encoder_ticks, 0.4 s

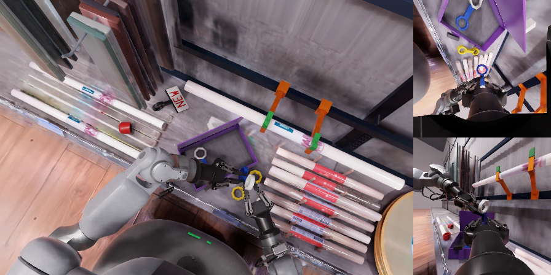R joints -62 47 -15 91 25 35 -7, 415 -39 214, 66 74 8, 74 -67 7, 19. L joints 64 -73 -16 -113 -152 -9 -61, 407 -34 234, 36 -76 -53, 90 14 42, 16. Camera 181 -19 1291, 26 13 -96, 45 -89 0
1337,2585,1874,3083,2330,2445,1971,19,2780,1217,1861,761,320,1948,1359,16

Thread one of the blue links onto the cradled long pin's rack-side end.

1337,2585,1874,3083,2330,2444,1970,0,2777,1217,1862,760,322,1943,1354,36
